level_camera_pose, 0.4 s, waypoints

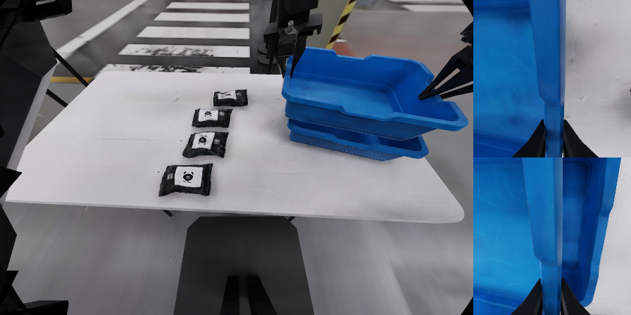R 420 183 260, -21 98 6, 93 22 -28, 14. L 127 181 349, 21 98 -6, -93 22 28, 14. Base. Camera 331, 0 87 50, 100 0 0
R605546315479598506593522472014 L532545337521598494407522528014 B500500500

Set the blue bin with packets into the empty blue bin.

R605546315479598506593522472000 L532545337521598494407522528000 B499481500
